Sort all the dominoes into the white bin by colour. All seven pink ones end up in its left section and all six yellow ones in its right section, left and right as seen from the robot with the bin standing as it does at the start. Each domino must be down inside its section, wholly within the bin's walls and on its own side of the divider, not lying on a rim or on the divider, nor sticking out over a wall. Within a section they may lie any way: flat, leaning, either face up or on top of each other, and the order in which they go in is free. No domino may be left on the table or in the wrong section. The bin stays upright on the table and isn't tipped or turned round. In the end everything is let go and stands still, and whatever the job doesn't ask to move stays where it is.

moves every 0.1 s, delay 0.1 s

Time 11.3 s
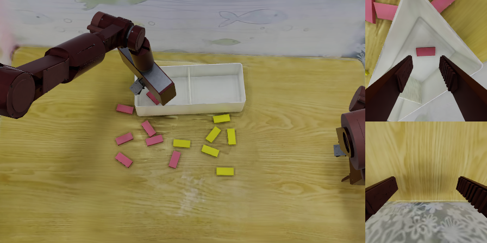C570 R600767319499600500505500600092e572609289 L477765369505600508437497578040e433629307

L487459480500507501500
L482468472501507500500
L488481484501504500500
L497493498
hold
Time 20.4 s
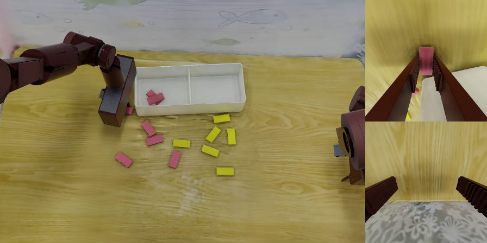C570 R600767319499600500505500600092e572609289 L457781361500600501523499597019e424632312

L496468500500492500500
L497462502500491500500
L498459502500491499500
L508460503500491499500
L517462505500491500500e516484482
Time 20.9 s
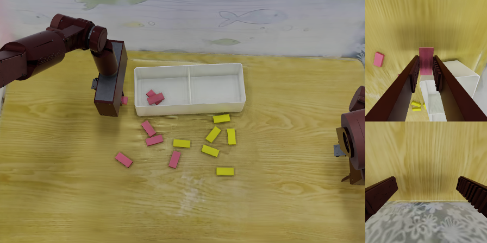C570 R600767319499600500505500600092e572609289 L457761361500600500506500600019e424622305

L525470506501492500500e522491485
L531476506501492500500
L519488504500496500500
L505498501
hold
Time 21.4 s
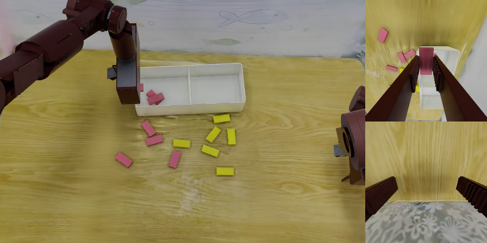C570 R600767319499600500505500600092e572609289 L467751363500600500496500600019e430619300

hold
hold
hold
hold
hold
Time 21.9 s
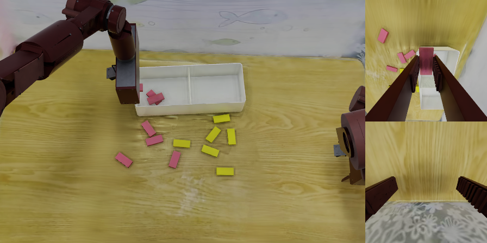C570 R600767319499600500505500600092e572609289 L467751363500600500496500600019e433622301

L514517507503497499500e509512506
L547554519508490496500e528538517
L573579518510486493500e541558521
L565566505507491493500e534549514
L530530497503497496500e515522505
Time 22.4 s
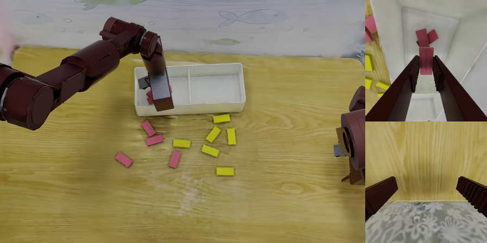C570 R600767319499600500505500600092e572609289 L491776368508599513480489597019e442634305

L506506499
hold
hold
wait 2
L500505500
L500511500
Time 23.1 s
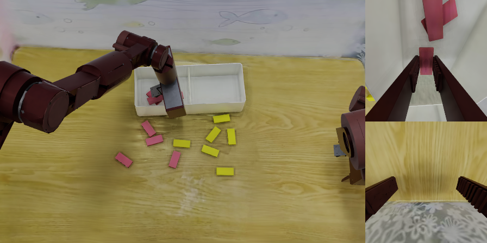C570 R600767319499600500505500600092e572609289 L493778369509599514479488597019e445639306

L500507499500500500514
L500501499500500500514
L500493500500500500505
L500486500
L500471500499493499500e493482494
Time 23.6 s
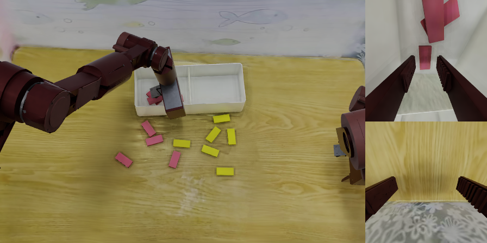C570 R600767319499600500505500600092e572609289 L492777368509599514479488597032e444636305

L499459500498486498500e492474489
L493453492499484498500
L487451483499483498500
L480458475499484498531
L476465470500484498531
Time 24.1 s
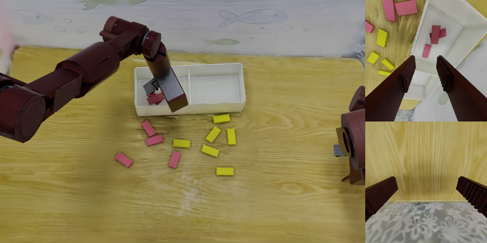C570 R600767319499600500505500600092e572609289 L487755361508599513450493587054e441622297

L486482481500491499510e485477485
L497493498e490494500
hold
hold
hold
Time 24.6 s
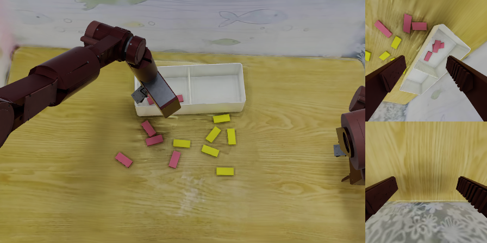C570 R600767319499600500505500600092e572609289 L483750357508599514443493582063e436614292

L493511492499497500500e498501502
L474535472496489502500e495505508
L456557447492482503500e491509514
L449563429490480503500e489511516
L454552428491482503500e490510515
L471530449494489502500e493507510
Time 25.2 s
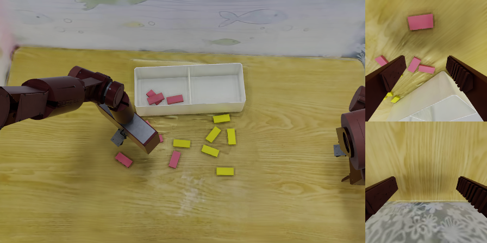C570 R600767319499600500505500600092e572609289 L462775330501600502421499562063e433617297

L489511480498496501500e497503504
L498502497
hold
hold
hold
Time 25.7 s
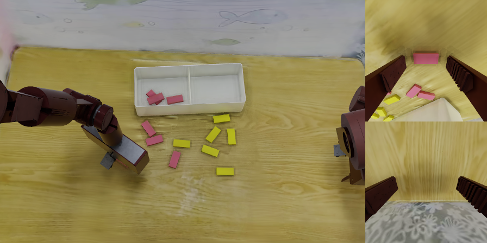C570 R600767319499600500505500600092e572609289 L458778324500600500419500559063e432619299

L500505499
L501510498
L501509498
L500507499
L500506500
L500505500
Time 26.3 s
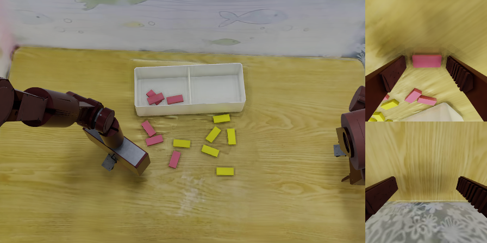C570 R600767319499600500505500600092e572609289 L459782324500600501419500559063e432621300

L500502499499500500474
L500501499499500500474
L500500500500500500491
L500500500500500500494
L500493500500500500494
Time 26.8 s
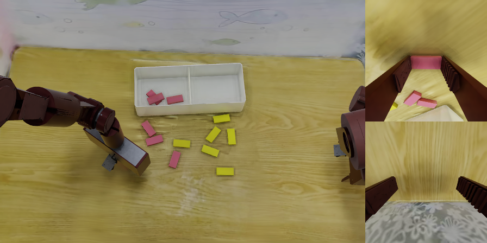C570 R600767319499600500505500600092e572609289 L459783324500600500419500559044e432621301

L500486500500500500494
L505479513500495500504e493488493
L510474524501490500500e495490493
L513472533501490500500
L516472538500490500500
